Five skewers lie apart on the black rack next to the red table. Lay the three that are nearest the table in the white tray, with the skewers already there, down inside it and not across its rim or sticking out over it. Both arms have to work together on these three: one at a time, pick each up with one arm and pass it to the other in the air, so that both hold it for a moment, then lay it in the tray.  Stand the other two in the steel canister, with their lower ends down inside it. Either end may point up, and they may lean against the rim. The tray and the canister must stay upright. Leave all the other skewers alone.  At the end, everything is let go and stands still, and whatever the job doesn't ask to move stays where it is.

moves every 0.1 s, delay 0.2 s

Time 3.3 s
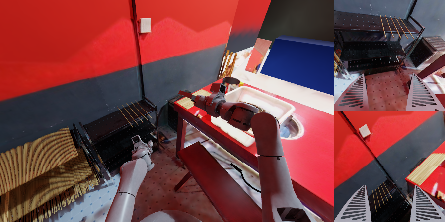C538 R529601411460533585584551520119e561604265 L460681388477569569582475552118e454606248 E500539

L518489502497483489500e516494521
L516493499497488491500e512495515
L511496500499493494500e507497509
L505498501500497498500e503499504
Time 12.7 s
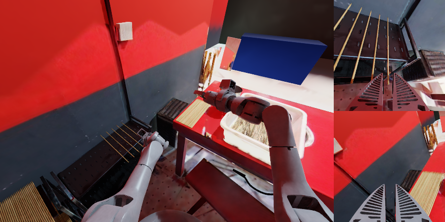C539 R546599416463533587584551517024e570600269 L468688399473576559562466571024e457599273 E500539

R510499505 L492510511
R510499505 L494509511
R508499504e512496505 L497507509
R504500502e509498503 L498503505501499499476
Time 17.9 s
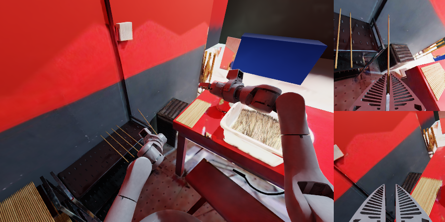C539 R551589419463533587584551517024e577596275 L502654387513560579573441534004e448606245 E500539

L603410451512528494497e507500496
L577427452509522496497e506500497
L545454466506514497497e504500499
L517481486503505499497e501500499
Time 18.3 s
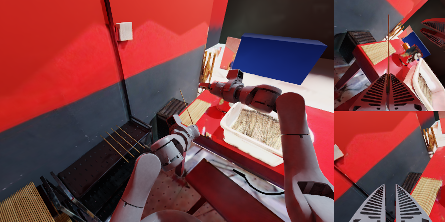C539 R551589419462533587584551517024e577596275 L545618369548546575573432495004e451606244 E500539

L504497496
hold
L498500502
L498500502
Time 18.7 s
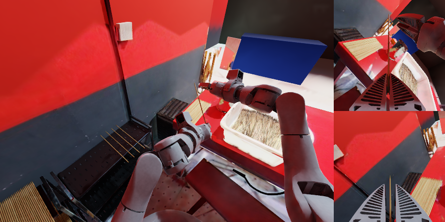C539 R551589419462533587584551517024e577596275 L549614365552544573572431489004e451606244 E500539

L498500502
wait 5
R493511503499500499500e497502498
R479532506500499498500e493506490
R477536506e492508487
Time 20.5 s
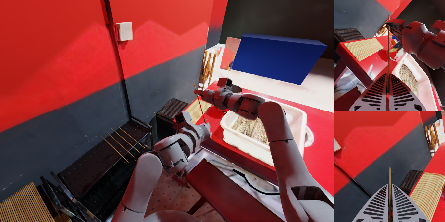C539 R544600421462534586585550518005e575598272 L549614365552544574572431490004e451606244 E500539

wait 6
L500500500500500500540
L500500500500500500540
L500500500500500500540
L500500500500500500519
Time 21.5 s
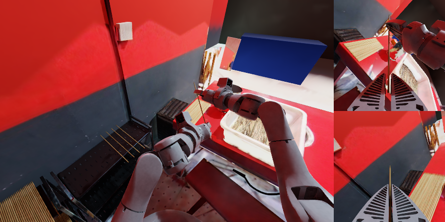C539 R544600421462534586585550518005e575598272 L549614365552544574572431490025e451606244 E500539

L500500500500500500509
hold
hold
hold
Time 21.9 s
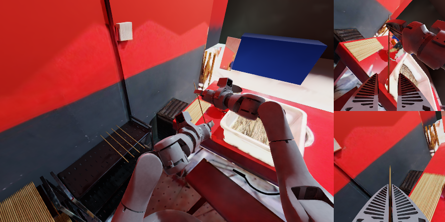C539 R544600421462534586585550518005e575598272 L549614365552544574572431490053e451606244 E500539

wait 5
R524503509499505497496e500498504
R588511526496519492496e500492516
R659518533491535487496e500485529
R607511519493523492496e499488522
R616512502491525493496e499485525
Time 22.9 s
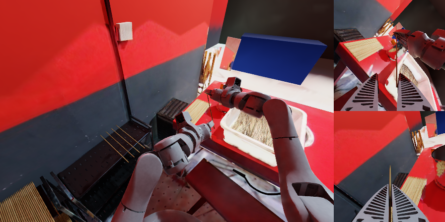C539 R581605428491543590591540490005e576596277 L549614365552544574572431490053e451606244 E500539

R661524482485537491496e500480530
R604514484490525495496e500486521
R569511478492517498496e499488517
R564514474492516498496e499489514
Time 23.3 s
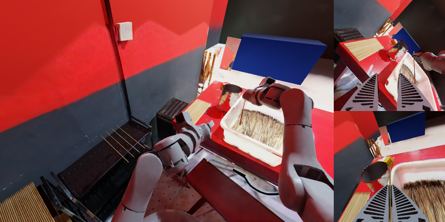C539 R627612424526554580584528454005e576590285 L549614365552544574572431490053e451606244 E500539

R532507486495509499496e499494508
R503501499
R498499502
R498499502
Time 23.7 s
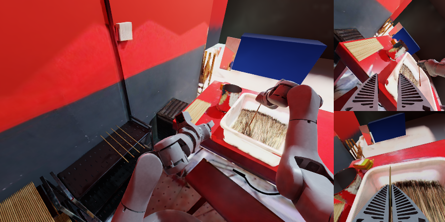C539 R646616416540560569575522438005e576587290 L549614365552544574572431490053e451606244 E500539

R498499502
R498499501
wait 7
L494507506499498501500e500500502
L476524521496493502500e501500505
L451546540493485505500e502499509
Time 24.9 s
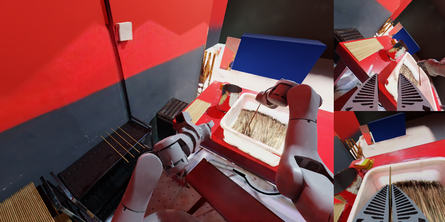C539 R645615416540560569576522438005e576587290 L548614366551544574572432491053e451606245 E500539

L428564550491479508500e503499512
L410575550489475509500e503499515
L398582541487472509500e504498516
L393582527486471509500e504498517
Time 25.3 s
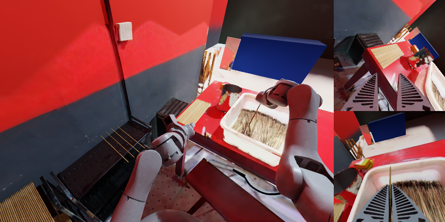C539 R645615416540560569576522438005e576587290 L525635382529555578578439515053e452606247 E500539

L398577512487473509500e504497516
L409569499488476508500e504497514
L425557489489480506500e504498512
L446542486491485505500e504498510
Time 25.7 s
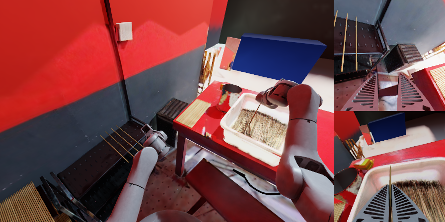C539 R645615416540560569576522438005e576587290 L482667391490571570571456555053e453605253 E500539

L470524490495491503500e503499507
L490509497498496501500e501499503
L497503500
hold
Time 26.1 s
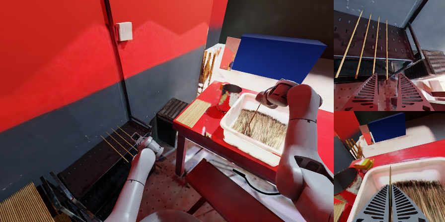C539 R645615416540560569576522438005e576587290 L462682386473576559562467571053e454605256 E500539

hold
hold
hold
R501506500 L498503502500500499472
R501512500501501500496 L497505504500500499472
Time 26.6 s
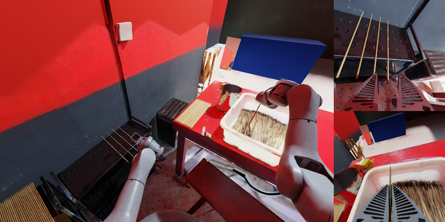C539 R645615416540560569576522438005e576587289 L462683387473576558562467572053e454605257 E500539

R503516499 L499507506500500500486
R504517498500501501496 L500507506
R504517498 L499507506
R505516498501502501496 L497506506
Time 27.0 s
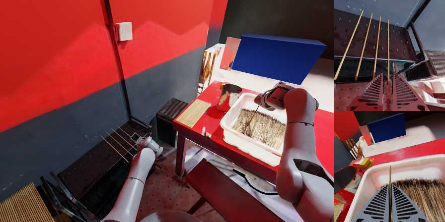C539 R645619416540560570575523438005e576588288 L461685388472576558561467572023e454604258 E500539

R505516497 L497506506
R503512498 L498504504
R502512499 L498504504
R502514500 L498505505
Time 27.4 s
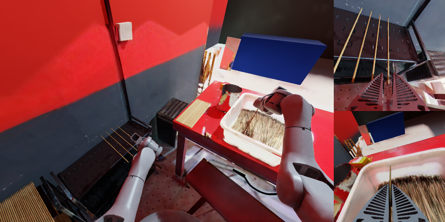C539 R646625416540560570574524437005e576590286 L461687390472576558561467572023e454604261 E500539

R503516499 L498505505
R503516498 L498505505
R503516498 L497505505
R503514499 L498505505
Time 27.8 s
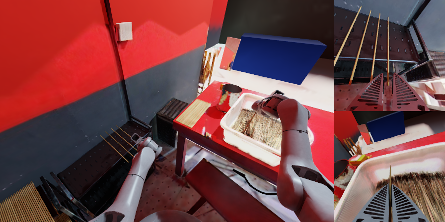C539 R646630416539560570574525437005e575591285 L460689391472576558561467572023e453603263 E500539

R503514499 L498505505
R503515499 L498505505e492498507
R503516499 L497505506e492498508
R503516499 L496505505
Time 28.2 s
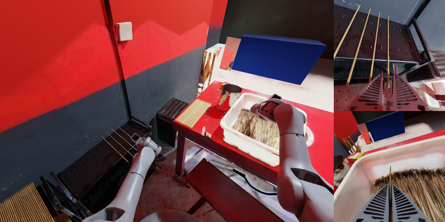C539 R646636416539560570574525437005e575592283 L460691393473576559561467572023e453602266 E500539

R503516499 L499505505
R503514498 L499505504
R504508498500500500521 L500503503501500498477
R503503499500500500521 L501502501501500498477
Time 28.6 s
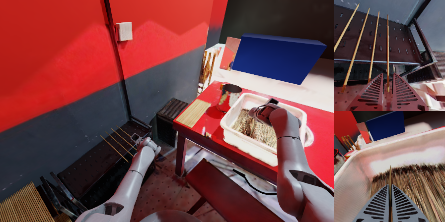C539 R646642416539560570574525437005e575592283 L458693395472576558562468572023e451601268 E500539

R503501499500501499517 L500502500500499499493
R503500499 L501502499
R502501499
R503501499
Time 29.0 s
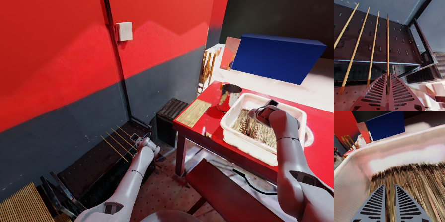C539 R646643416540560570574525437024e575592282 L458693396472576559561466572004e451601268 E500539

R502500500
R501494500 L502497498
R501488500 L504492497
R500485500 L506490496
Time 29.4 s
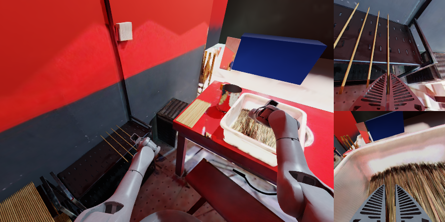C539 R646642416540559570574524437024e575592282 L458693395472576559560466572004e451601268 E500539

R500484501 L507490496
R500483501 L507490496
R500489501 L506495497
R500489501 L506495497
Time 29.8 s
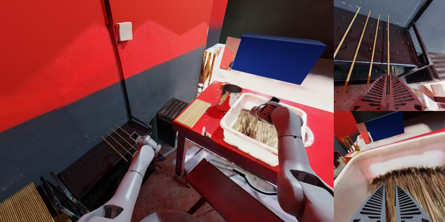C539 R646637415541559569574523437024e575592283 L459688394472576559560466572004e452602266 E500539

R500487501 L506492496
R500483501 L507490496
R500483501 L507490495
R500483501 L507490496
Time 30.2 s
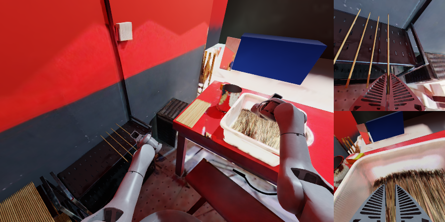C539 R647633415541560569574523437024e575591284 L460685393472576559560466572004e452603264 E500539

R499490501 L505495497
R499496501 L504499498
L503501499
L503501499
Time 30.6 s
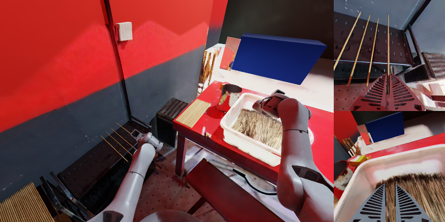C539 R647628416541559569574524437024e575590285 L461682392472576559560466572004e453603263 E500539

L503501499
L503501500
L502500500
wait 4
L505496502501502500497e499500499
L520486506503506498497e499501496
L540473509506511496497e499503491
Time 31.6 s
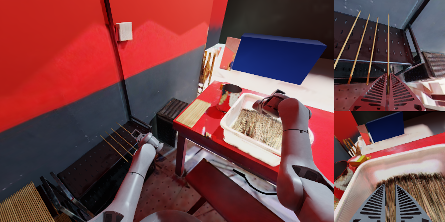C539 R646628416540559570574524437024e575590285 L463682392473576559561466571004e453603262 E500539

L560459509508516495497e499504487
L576447503510520494497e498504484
L589436494512523492497e497504481
L596430481512525491497e497504479
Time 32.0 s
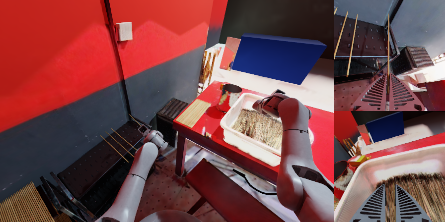C539 R646628416540559570574524437024e575590285 L487665395493570571572454552004e452604258 E500539

L598426467512526491497e498504478
L593424456512526492497e498503478
L582429449511524492497e498503480
L567438449509520493497e498502483
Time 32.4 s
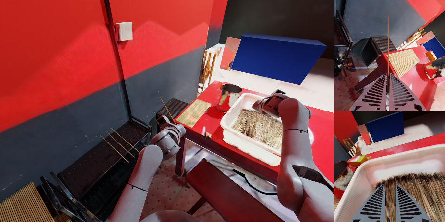C539 R646628416540559570574524437024e575590285 L528634383530556578577438515004e452606251 E500539

L548453456507515494497e498501487
L527471472504509496497e498501491
L509490488501504499497e499500496
L502499497
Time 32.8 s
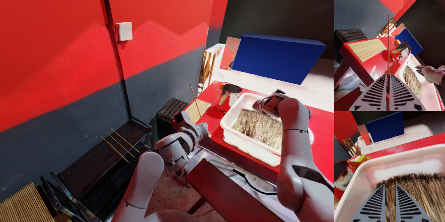C539 R646628416540559570574524437024e575590285 L549614366551544574572431491004e451606245 E500539

L499501501
L498501501
L498501501
L498501501
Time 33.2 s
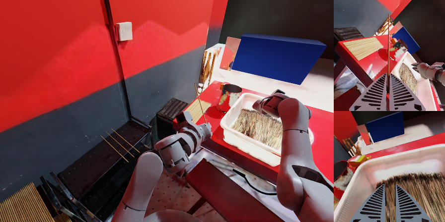C539 R646628416540559570574524437024e575590285 L550614365552544573572431490004e451606245 E500539

L499500501
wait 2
R493494505502497501500e502500499
R472478518506491502500e506502496
R442460530510484502500e510504491
R410448532513477503500e513507486
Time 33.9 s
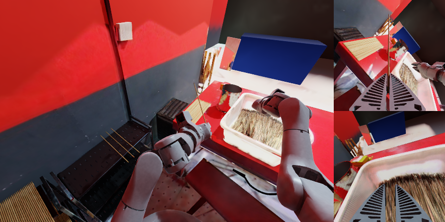C539 R643626418537558573575527440024e576591284 L549614365552544573572431490004e451606245 E500539

R386443524514472505500e516508482
R368448508513468506500e517507481
R363457488510467506500e517507480
R372469472507470506500e516505482
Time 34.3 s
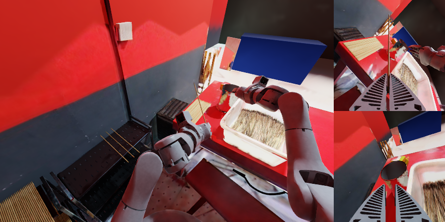C539 R601604430503544590588541476024e581593280 L549614365552544573572431490004e451606245 E500539

R398482467504476505500e513504485
R439492475502485503500e508502490
R477499489500494501500e504501496
R494502497
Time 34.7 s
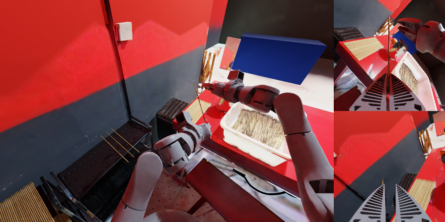C539 R554592421465534587586550515024e586594274 L549614365552544573572431490004e451606245 E500539

R498503499
R499503499
R499503499
R499503500
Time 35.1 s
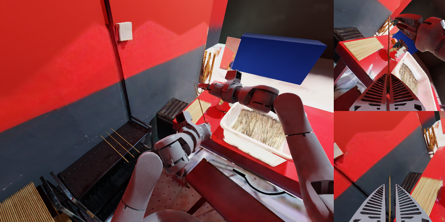C539 R551591420462534586585550518024e587594273 L549614365552544573572431490004e451606245 E500539

R499502500
R500501500
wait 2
R494510501e496504496
R484526502e491508490
R482530501501500499500e491509488
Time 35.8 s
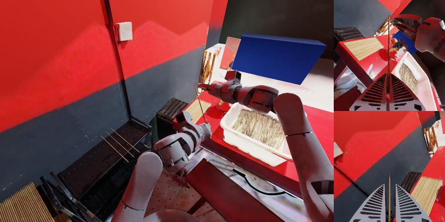C539 R549593420462534586585550518024e586595272 L549614365552544573572431490004e451606245 E500539

R491517500e495505492
R499505500
hold
hold
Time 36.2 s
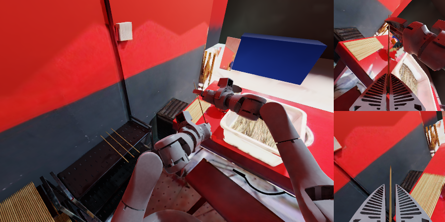C539 R545600420462534586585549519024e584597270 L549614365552544573572431490004e451606245 E500539

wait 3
R501500500500500500476
R500500500500500500476
R500500501500500500493
hold
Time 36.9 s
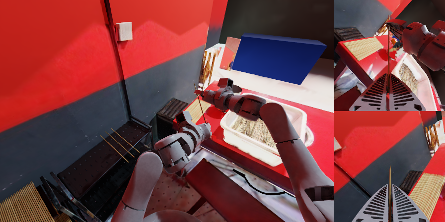C539 R545600420462534586585549519005e584597270 L549614365552544573572431490004e451606245 E500539

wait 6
L500501500500500500540
L500501500500500500540
L500500500500500500540
L500500500500500500519
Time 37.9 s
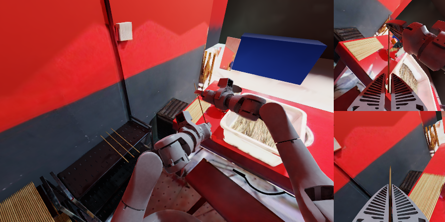C539 R545600420462534586585549518005e584597270 L549614365552544573572431490025e451606245 E500539

L500500500500500500509
hold
hold
hold
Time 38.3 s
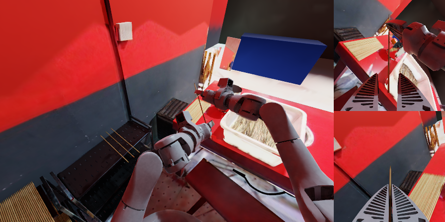C539 R545600420462534586585549519005e584597270 L549614365552544573572431490053e451606245 E500539

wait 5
R526502508499506498496e499499504
R593508524496520492496e498495513
R672515529491535487496e498489523
R617510515493524492496e499492517
R628516494491527493496e498490518
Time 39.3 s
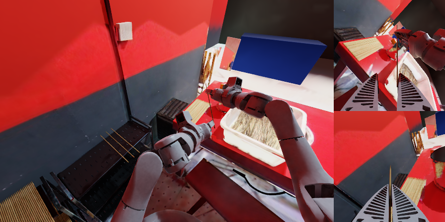C539 R583604427491542590591540491005e583595274 L549614365552544573572431490053e451606245 E500539

R677529468485538492496e498487522
R616521472489525495496e499490516
R576521466490518498496e499492513
R571521463490518499496e500493511
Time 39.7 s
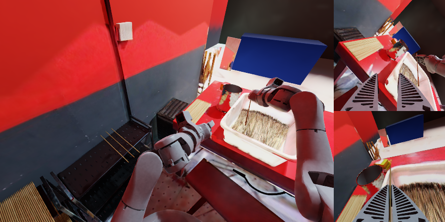C539 R636611419529554579583527451005e583591281 L550614365552544573572431490053e451606245 E500539

R538512479494510500496e500495507
R507502496
R503500499
R503500499
